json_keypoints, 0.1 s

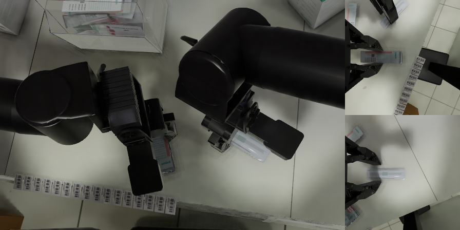R 339 -167 15, 2 -1 -100, -86 51 -2, 49. L 317 -22 44, 1 0 -100, -26 96 0, 36. Camera 155 -198 856, 24 17 -95, 5 -98 -17
{"right": {"points": [336.7, -165.9, 135.2, 368.3, -184.2, 15.7, 308.7, -149.0, 14.6]}, "left": {"points": [315.7, -21.9, 164.1, 309.1, 4.6, 44.0, 323.9, -49.1, 44.2]}}

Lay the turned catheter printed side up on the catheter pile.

{"right": {"points": [336.2, -166.3, 127.9, 364.5, -183.3, 8.1, 308.5, -150.3, 7.8]}, "left": {"points": [313.7, -21.9, 159.6, 307.7, 0.6, 39.5, 320.2, -45.1, 39.7]}}
